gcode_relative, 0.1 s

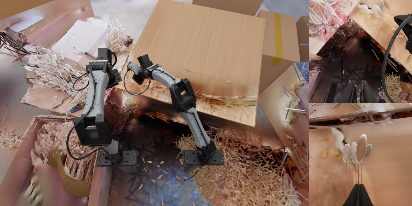R 495 159 551, 30 60 -74, 90 -43 2, 1. L 339 242 718, 37 1 -93, 39 -91 14, 8. Camera -177 44 1455, 47 -1 -88, -1 -100 1

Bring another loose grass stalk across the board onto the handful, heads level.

T1 G91 G1 X0.2 Y-0.3 Z0.0 A0.0 B0.0 C0.0 S0.0
T2 G91 G1 X0.0 Y0.0 Z0.0 A0.0 B0.0 C0.0 S8.6
